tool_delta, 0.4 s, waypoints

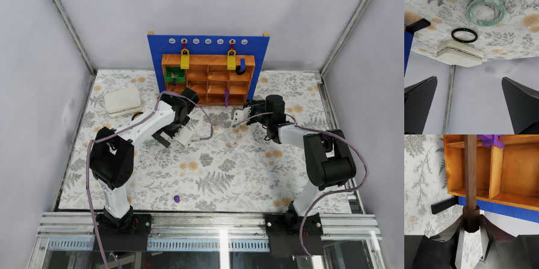R 206 866 640, -49 46 74, 0 -85 52, 20. L -167 831 529, -33 89 30, -55 7 -83, 91. Camera 981, 0 87 50, 100 0 0

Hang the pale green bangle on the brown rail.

R500500500500500500488 L506518563490509498501
